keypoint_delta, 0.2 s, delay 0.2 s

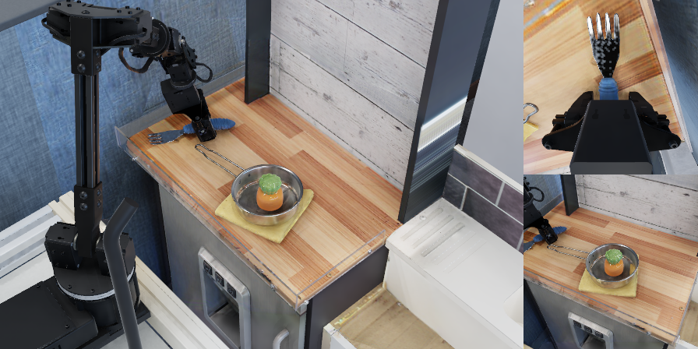R -93 800 886, 25 97 5, -21 0 98, 41. Camera 816, 0 72 69, 100 0 0

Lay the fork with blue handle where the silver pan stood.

R499455500503500498501499507
